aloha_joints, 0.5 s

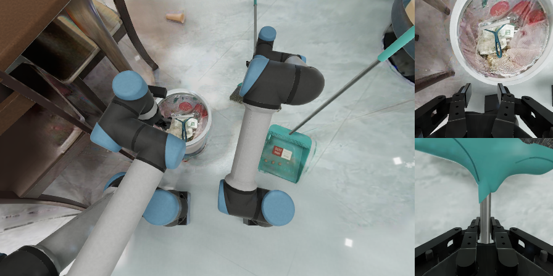R joints -193 -37 79 -132 -90 -189, 745 -231 64, 0 0 -100, 7 100 0, 16. L joints -204 -125 128 -94 -90 -14, 284 222 395, 2 -1 -100, -18 -98 0, 42. Camera -5 29 1139, 31 1 -95, 0 -100 -1
[-3.560, -2.189, 2.241, -1.640, -1.568, -0.240, 0.49, -3.361, -0.646, 1.371, -2.300, -1.574, -3.290, 0.18]

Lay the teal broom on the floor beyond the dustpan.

[-3.560, -2.189, 2.241, -1.640, -1.568, -0.240, 0.49, -3.371, -0.633, 1.359, -2.291, -1.568, -3.354, 0.00]
